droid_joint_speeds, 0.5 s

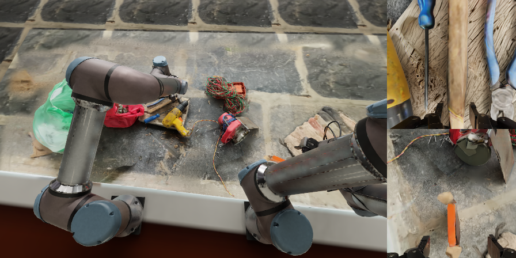R joints 25 -76 145 -152 -82 48, 283 -492 249, 6 16 -98, 92 -39 0, 80. L joints 74 -23 74 -133 -98 44, 696 179 66, -18 -11 -98, 83 51 -21, 39. Camera 91 -6 1067, 36 2 -93, 4 -100 -1

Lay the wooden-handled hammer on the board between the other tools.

[0.00, 0.00, 0.00, 0.00, 0.00, 0.00, 0.09, -0.03, -0.43, 0.20, 0.04, 0.19, -0.05, 0.09]
